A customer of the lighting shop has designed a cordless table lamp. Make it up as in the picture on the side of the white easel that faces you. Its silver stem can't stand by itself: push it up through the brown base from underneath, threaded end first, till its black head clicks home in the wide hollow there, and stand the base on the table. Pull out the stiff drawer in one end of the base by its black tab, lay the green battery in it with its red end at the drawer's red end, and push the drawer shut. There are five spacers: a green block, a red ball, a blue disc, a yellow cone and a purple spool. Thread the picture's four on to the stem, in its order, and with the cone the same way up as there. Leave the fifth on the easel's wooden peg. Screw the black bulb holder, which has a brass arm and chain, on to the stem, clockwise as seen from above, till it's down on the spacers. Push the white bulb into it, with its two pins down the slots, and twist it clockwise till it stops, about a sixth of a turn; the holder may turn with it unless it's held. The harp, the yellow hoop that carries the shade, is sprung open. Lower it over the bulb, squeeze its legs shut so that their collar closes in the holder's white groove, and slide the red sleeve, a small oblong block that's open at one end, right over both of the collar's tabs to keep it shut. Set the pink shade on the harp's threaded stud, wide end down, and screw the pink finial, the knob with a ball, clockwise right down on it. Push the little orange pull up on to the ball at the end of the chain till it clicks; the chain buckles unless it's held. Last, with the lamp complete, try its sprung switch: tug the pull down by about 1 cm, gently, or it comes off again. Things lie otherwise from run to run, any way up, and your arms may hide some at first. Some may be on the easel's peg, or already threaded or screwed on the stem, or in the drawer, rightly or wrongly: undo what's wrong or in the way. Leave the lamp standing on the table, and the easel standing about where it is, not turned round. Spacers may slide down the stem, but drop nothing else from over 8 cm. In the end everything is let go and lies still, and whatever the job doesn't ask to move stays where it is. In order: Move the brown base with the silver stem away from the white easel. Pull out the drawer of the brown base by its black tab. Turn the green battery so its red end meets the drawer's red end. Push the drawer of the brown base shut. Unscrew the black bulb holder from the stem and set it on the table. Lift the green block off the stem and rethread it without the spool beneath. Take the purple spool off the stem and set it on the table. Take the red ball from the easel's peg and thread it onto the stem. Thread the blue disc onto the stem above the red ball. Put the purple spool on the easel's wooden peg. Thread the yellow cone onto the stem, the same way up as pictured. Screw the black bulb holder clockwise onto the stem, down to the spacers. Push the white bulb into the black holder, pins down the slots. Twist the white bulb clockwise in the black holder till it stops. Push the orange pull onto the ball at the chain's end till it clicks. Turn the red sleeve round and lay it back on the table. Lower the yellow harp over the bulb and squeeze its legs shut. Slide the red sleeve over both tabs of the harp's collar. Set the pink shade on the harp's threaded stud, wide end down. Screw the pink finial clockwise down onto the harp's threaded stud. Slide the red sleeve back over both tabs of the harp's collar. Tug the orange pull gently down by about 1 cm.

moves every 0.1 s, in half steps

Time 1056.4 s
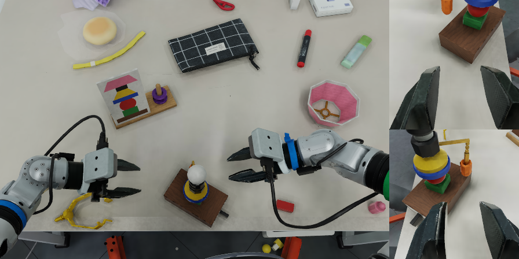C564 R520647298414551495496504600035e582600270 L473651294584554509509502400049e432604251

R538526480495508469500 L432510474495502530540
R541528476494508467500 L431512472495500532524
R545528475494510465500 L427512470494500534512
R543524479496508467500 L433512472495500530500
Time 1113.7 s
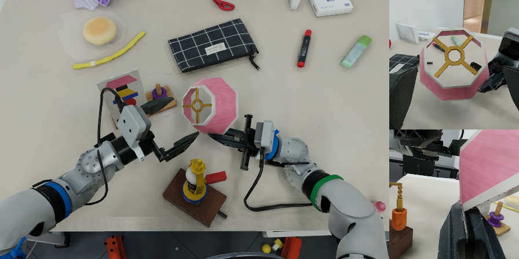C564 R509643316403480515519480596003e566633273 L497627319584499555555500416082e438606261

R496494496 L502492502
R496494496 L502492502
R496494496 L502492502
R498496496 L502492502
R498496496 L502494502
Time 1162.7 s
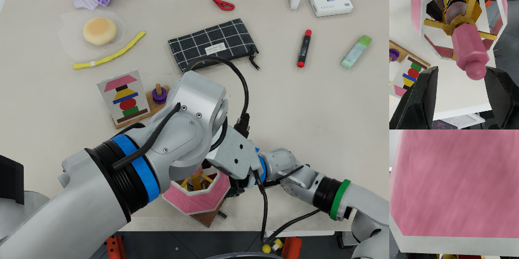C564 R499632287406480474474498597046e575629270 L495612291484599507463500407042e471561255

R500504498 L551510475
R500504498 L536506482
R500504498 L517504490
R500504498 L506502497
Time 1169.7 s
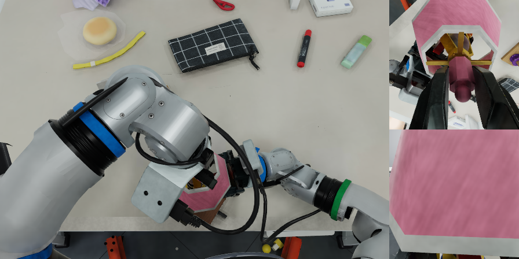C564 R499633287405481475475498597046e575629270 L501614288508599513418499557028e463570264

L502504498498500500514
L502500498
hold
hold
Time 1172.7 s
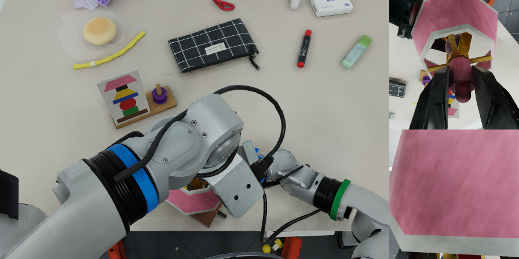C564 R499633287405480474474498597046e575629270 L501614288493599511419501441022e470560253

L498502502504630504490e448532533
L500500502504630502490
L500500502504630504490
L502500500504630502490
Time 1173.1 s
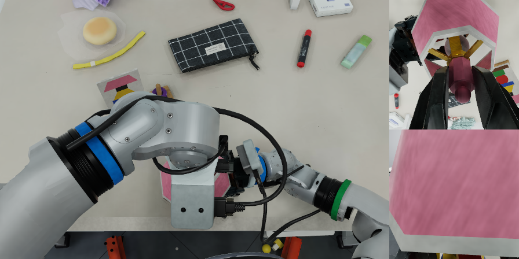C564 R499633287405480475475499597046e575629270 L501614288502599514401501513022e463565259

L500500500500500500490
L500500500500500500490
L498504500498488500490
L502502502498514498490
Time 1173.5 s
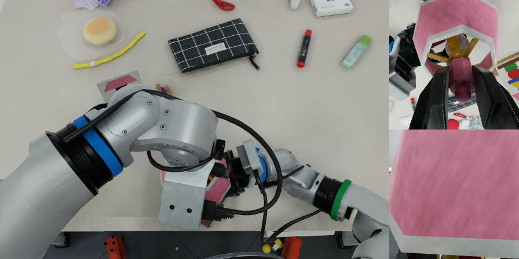C564 R499633287405480475475499597046e575629270 L501614288504599514402501520022e463567260

hold
hold
hold
hold
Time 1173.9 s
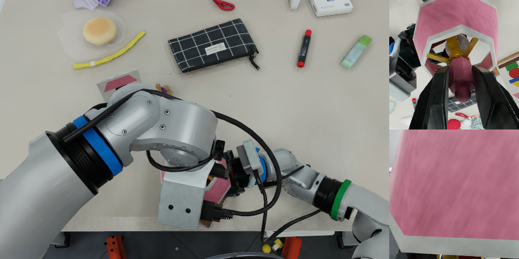C564 R499633287405480475475499597046e575629270 L501614288504599514402501521022e463567260

hold
L500500500500512500490
L500502500500520500490
L500500500500528500490
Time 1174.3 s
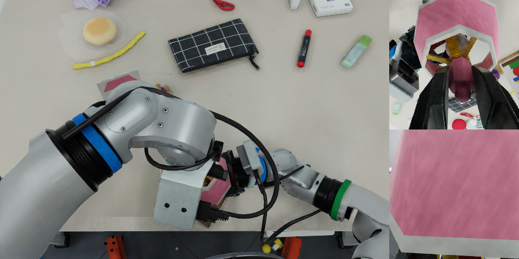C564 R499633287405480475475499597046e575629270 L501614288505599514404501526022e463567261

L500500500500500500490
L500500500500500500490
hold
hold
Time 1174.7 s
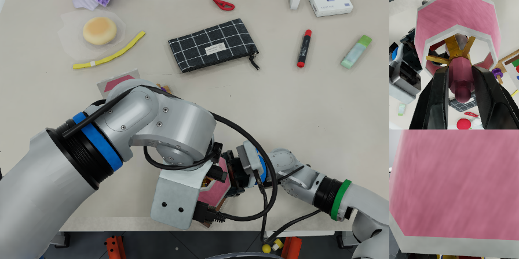C564 R499633287405480475475499597046e575629270 L501614288505599514405501531022e463568261

hold
hold
R498500498500498500520 L500500500500500500521
R498500498500498500520 L500500500500500500521
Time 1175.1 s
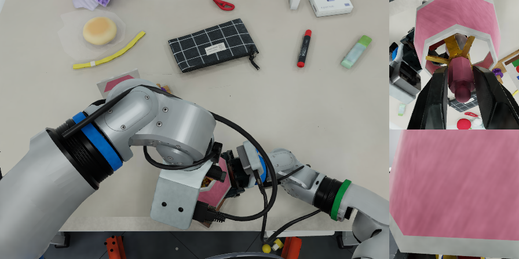C564 R499634286405482473473499596054e575629270 L501614288505599513405501531031e463568261

R498500498500498500517 L500500500500500500518
R499488510504504504500
R501488510504504504500
R501488510504504504500
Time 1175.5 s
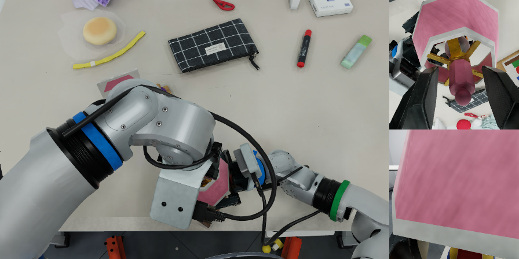C564 R499635285406483472471500596064e575629270 L501615288505599513405501531042e463567261

R501488512504506504500
R501488512504506504500 L500496500500456500500
R501488512502506504500 L498496500500414500500
R516490516502506504500 L498498498498382500500
R534494520504506504500 L494504499496372500500
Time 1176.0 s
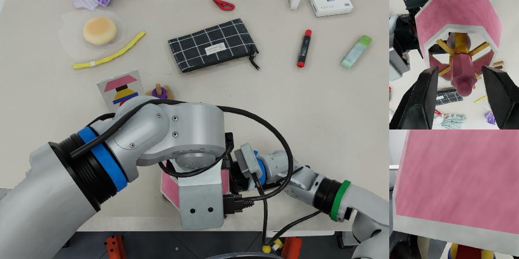C564 R500635285406483472471501596064e575629270 L502613289498599516401501485042e465563256

R548496525504506504500 L492504499496370498500
R551494528503506506500 L490502499496368498500
R551492530503508506500 L490502499498368498500
R551490530503510506500 L490500499498368498500
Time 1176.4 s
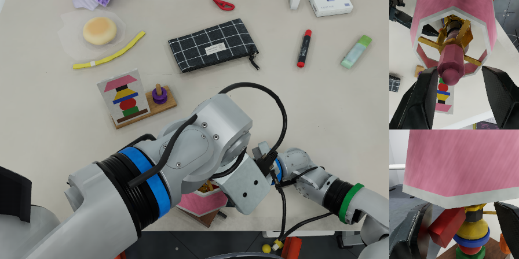C564 R508637287406483471471501596064e578628268 L501613288488599511437501422042e474558252

R535488526503510506500 L490498503498410498500
R518486522505508507500 L492498503498454498500
R506484519505508507500 L475496511500486498500
R502484516505508507500 L458496518
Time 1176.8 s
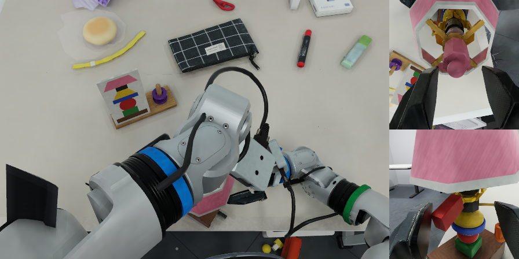C564 R511638288406483472471501596064e579628267 L500612289487599506462501407042e477558251

R502484514503508506500 L445494522
R502484514503506506500 L441494524
R502484514503506506500 L460498516
R502484516503506506500 L477500510
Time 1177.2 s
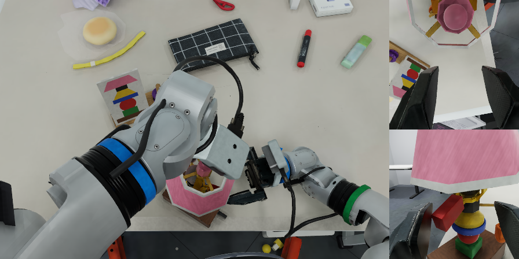C564 R511637288406483472471501596064e579628267 L492611291487599506463501407042e472558251

R502484516504508504500 L489500505
R502484516504508504500 L491500505
R502484516506508505500 L493500505
R500484514505506507500 L493500505
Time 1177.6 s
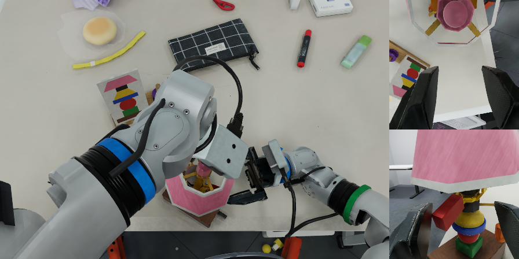C564 R512637288406483472471501596064e579628267 L492611291487599506463501407042e472558252

R500484514505506507500 L493500505
R502484514506506505500 L494502503
R502484516506508505500 L494502503
R502484516506508505500 L494502503
R502484516506508505500 L494502503
R502484514506506505500 L494500503
R502484514506506505500 L494500503
R502484514506506505500 L494500503
R502484516506508505500 L496500504
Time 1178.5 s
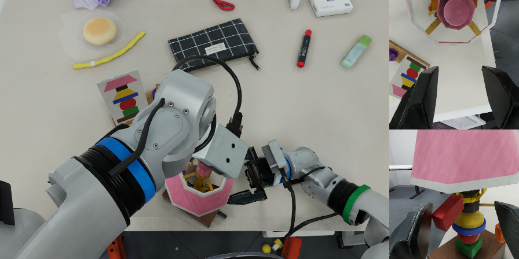C564 R512637288406483472471501596064e579628267 L492611292486599506463501407042e472559252

R502484516506508505500 L496500504
R503486512504506504500 L496500504
R501488510504504504500 L496500504
R501488510504504504500 L496500504
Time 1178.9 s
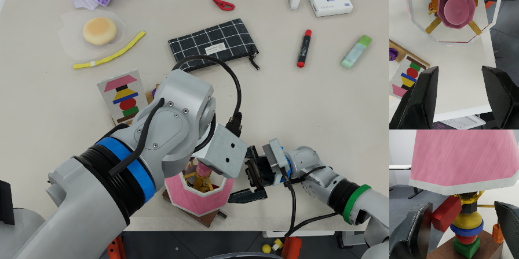C564 R512637289405483472472500596064e579628267 L492611292486599506463501407042e472559252

R501488510504504504500 L496500502
R501488510504506504500
R501488510504506504500
R501488510504504504500
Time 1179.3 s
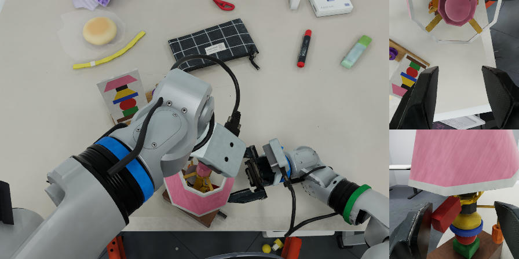C564 R512637289405482473472500596064e579628267 L491611292486599506463501407042e471559252

R501490508
R501490510
R503496512502504504500 L492512503491498487526
R504500517 L481524504485496474526
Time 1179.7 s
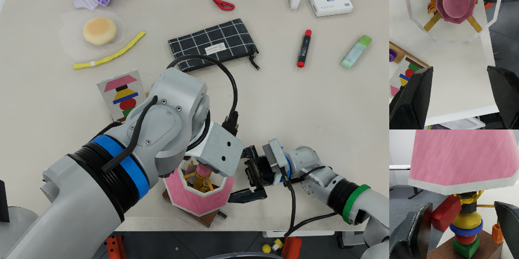C564 R512637289406482472472500596064e578628267 L490613292490599503464499407059e469560253

R506504517502504502500 L473532507480494464515
R508506519502506502500 L471534507480494462500
R506502517502506502500 L475530507482494460500
R502498514502506504500 L479526508484494458500
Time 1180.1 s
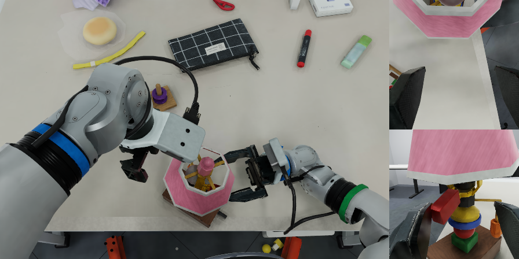C564 R512639290406482471471500596064e577629267 L484619293510599491469495405067e459565256

R503494512502506502500 L489518505489496457500
R503494510502506502500 L496514502489496457500
R503494510502506502486 L506512499491494455500
R501492510502504502486 L510512499493494455500
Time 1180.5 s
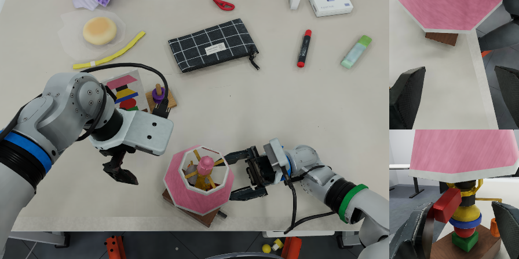C564 R513639290406482471471500596056e577629267 L480624293537591484474494404067e449573257

R501494510502506502481 L516514500497492453500
R501492510502506504488 L518514500499492454500
R501492512502506504484 L522514498501490452500
R501492510502504502489 L526512499501492452500
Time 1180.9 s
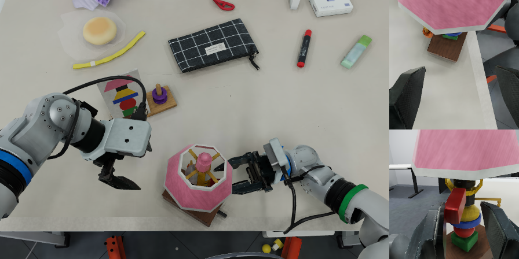C564 R512639290406482472471500596034e577629267 L480629292560579486481497402067e442580256

R501492510502504502484 L528508499503490452500
R501492510502506502489 L530504499505488452500
R501492510502506504474 L530498499507486453500
R503492510502504504479 L530496497507486453500
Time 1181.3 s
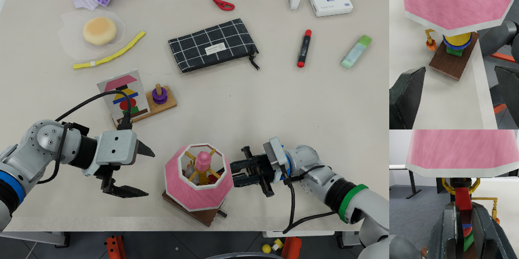C564 R512639291405482474473500596014e577629267 L483634292579561493491500400067e438586254

R502492504502502502487 L530490497507486453500
R502492504502502502488 L530488497507486453500
R502492504504502502488 L530484497509484453500
R502492504 L530484497509484453500
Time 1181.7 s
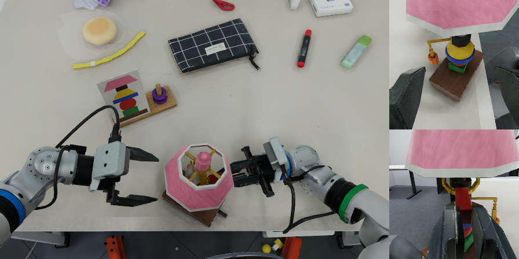C564 R512639291405482474473501596014e577629267 L486636290591541503502502400067e435592252

R502492504 L531482495509484451500
R502492504 L531482493509484453500
R502492504 L526480497508490465500
R502492504 L525478497507492469500
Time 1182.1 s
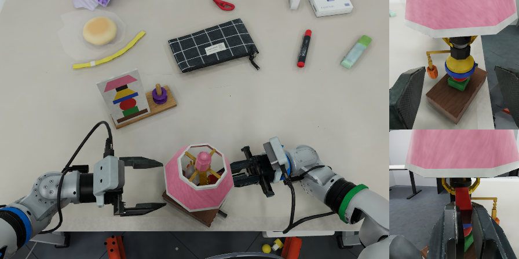C564 R512639291405482474473501596014e577629267 L488636289597521512512503401067e433598252

R502492504 L523482496505490468500
R502494504 L521486494503488468500
R502494504 L521482494506488466500
R502494504 L519482492506490466500
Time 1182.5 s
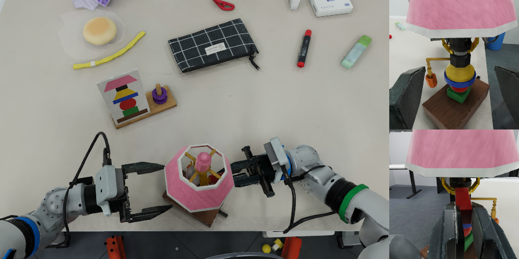C564 R513639291405482473473500596014e577629267 L491636287598505520520501402067e433603253

R500494504 L519482492506490466500
R500494504 L514482498505494476500
R500496504 L508482501506498487500
R500494504 L506484503503500494500
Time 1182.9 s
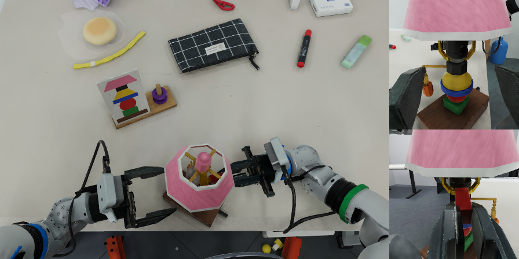C564 R513639291405482473473500596014e577629267 L492635286597495523523500403067e433607253

R500494504 L506488501
R500494504 L506490501
R500496504 L506490501
R500496504 L504490502
R500496504 L504490502
R500496504 L504490500
R500496504 L506490503
R500496504 L506490501
R500496504 L506490501
R500496502 L504490500
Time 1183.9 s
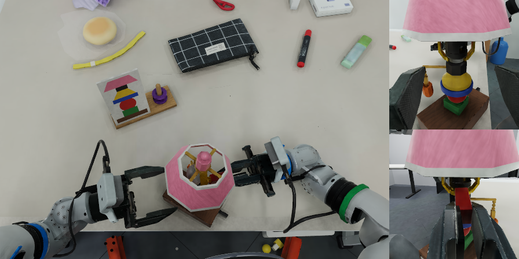C564 R513639291405482474473499596013e577629267 L492635286597495523523500403067e433607253

R500496502 L504490500
R500496502 L504490500
R500496502 L504490502
R500496502 L504490502
R500496502 L504490502
R500496502 L504492502
R500496502 L504492502
L504492502
L504492502
L504492500
L504492502
L504492502
R498504500 L523490509503498494500
R498508500 L539488514503496494500
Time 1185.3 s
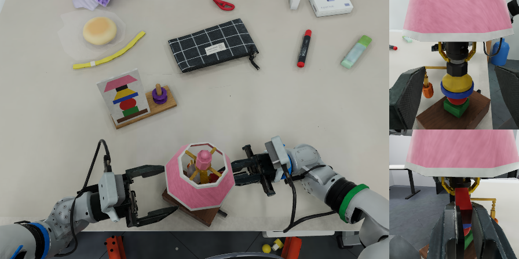C564 R513639291405482474474499596013e577629267 L494635287597494525525500403067e434607254

R498508500 L541488511501498494500
R500508500 L537488508500498496500
R500506498 L533490508
R500506498 L533490508502498496500
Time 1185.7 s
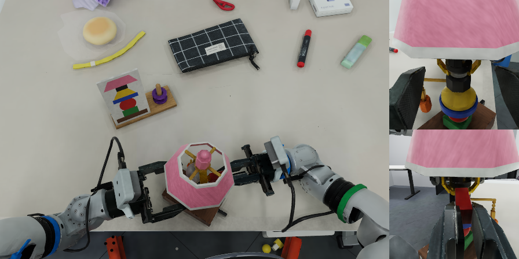C564 R512639291405481474474499597014e577630268 L499635289596493527527500404067e436608257

R500506498 L527490507
R500506498 L522488504
R500506498 L520488502
R500506498 L522488502
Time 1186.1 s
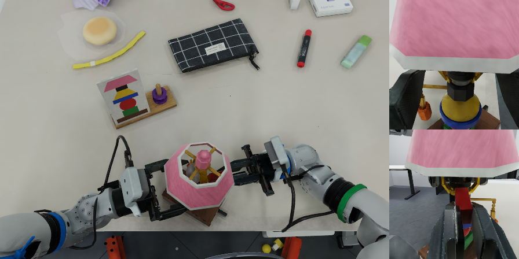C564 R512639291405481474474499597014e577630268 L502634290596493528528500404067e437608258

R500506498 L524488503
R500506498 L522488502
R500506498 L516490502
R500504498 L512490501
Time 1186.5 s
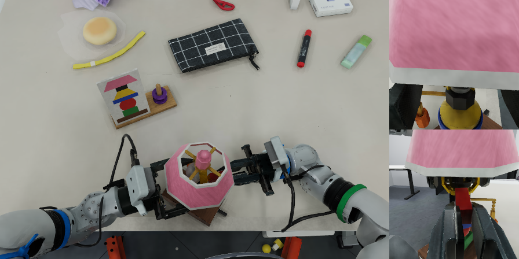C564 R512639292405481474474498597014e577630268 L504634291596493528528500404067e437608259

R502504498 L510490501
R502504498 L508490501
R502504498 L506490501
R502504498 L506490501
R500504498 L506490501
R500504498 L506490501
R500504498 L506490501
R500504498 L506492501
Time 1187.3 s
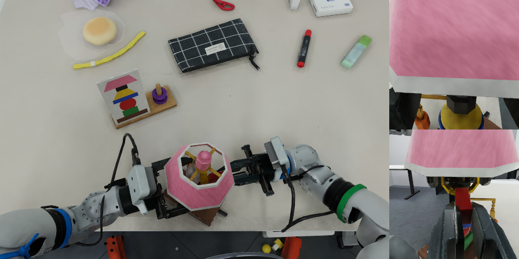C564 R512639291405481474474498596014e577630268 L504634291596492527528501404067e438608260

L504494498
L504496498
L504496498
L502496500
L502496498
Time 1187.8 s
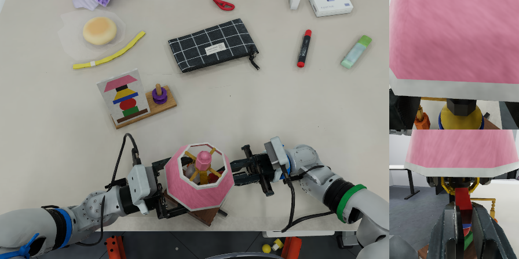C564 R512639291405481474474498597014e577630267 L505633291596492528528501404067e438608260

L502496498
L502496500
L502496500
L502496500
L502496500
L502496500
L502496500
L502496500
L502496500
L502496500
L502496500
L502496500
L502496500
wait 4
L500500498498500500493
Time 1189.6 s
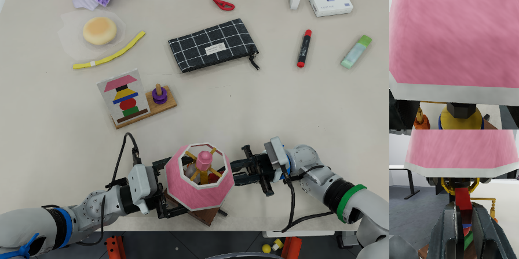C564 R512639291405481474474498597014e577630267 L505633291596491527527501404066e438608260

L502500496498500500493
L500500496500500500460
L498502498500500500460
L498502498500500500460
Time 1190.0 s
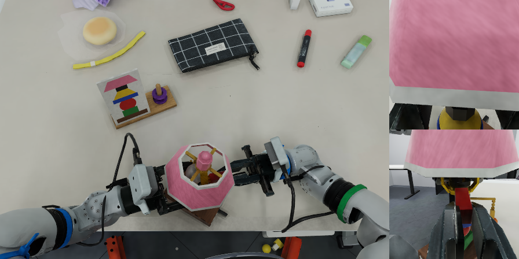C564 R513639291405481474474498597014e577630267 L505633291596491528528500404047e438608260

L498502498500500500460
L498502500500500500460
L498502498500500500460
R500500500501500494490
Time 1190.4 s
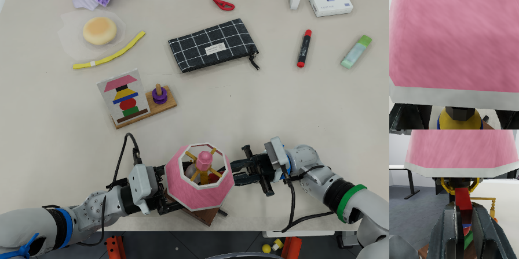C564 R513639291405482474474499597014e577630267 L505633291596491528528500404047e438608260

R500498500501500488490
R498498500504500486490 L500502498
R496496500503500488490
R492496499503500492490 L502502498
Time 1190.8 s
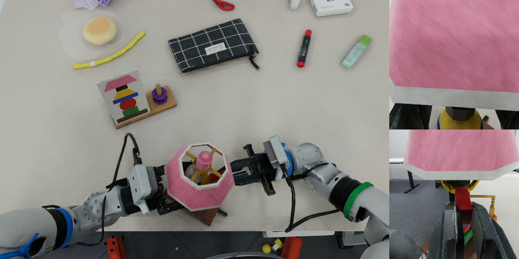C564 R513639291404489475474500597014e579627268 L505633291596491528528500404047e438608260

R490498499 L504502498
R488498497 L504502498
R486496496 L506502499
R486496496 L504502498
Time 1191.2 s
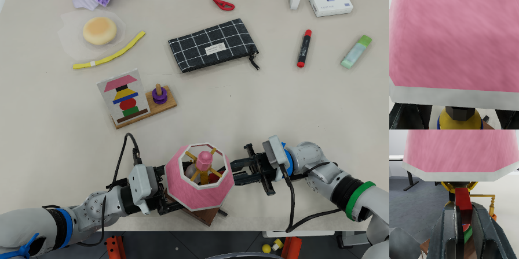C564 R513639291404490475475499597014e579627267 L505633291596491528528500404047e438608260

R489498495 L504502498
R489496495 L506502499
R488496497 L506502499
R488498497 L504502498
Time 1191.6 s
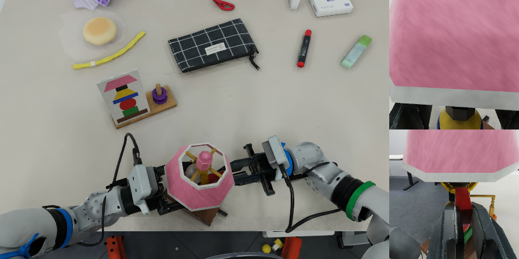C564 R512639291404491475475499597014e579627268 L505633291596491528528500404047e438608260

R488498497 L504502498
R488496497 L504502498
R490496497 L504502498
R490498497 L506502499
R490498497 L506502499
R488496497502496502490 L506502499
R488498497504496502490 L506502499
R486498496506494503490 L506502501498502500490
R488498497508494503490 L508502501496502500490
R488498497506494501490 L506502501
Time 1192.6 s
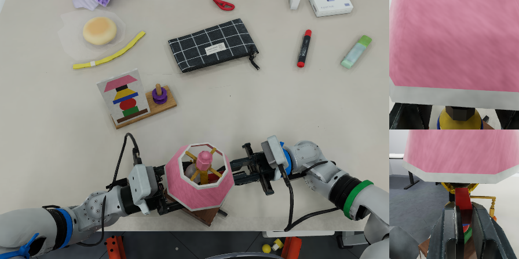C564 R512639291404490473473497596014e578627268 L505633291596491528528500404047e438608260

R488498497 L506502501
R488498497 L506502501
R488498497 L506502499
R489498495 L506502499
R489498495 L506502499
R489498495 L506502499
R489498495 L506502499
R489498495 L506502499
R489498495 L506502499
R494498497500498502490 L504500500
R498500500498500502490 L500498500500500502490
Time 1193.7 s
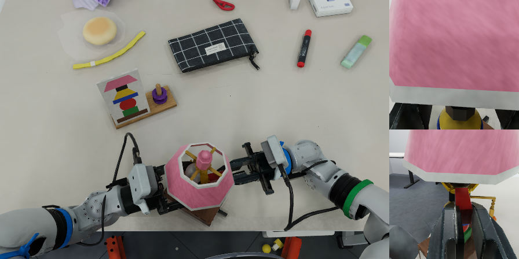C564 R512639291404491473473496596014e578627268 L505633291596491528528499404047e438608260

hold
hold
R496498500 L502500500502500500520
R496498500 L502500500502500500520
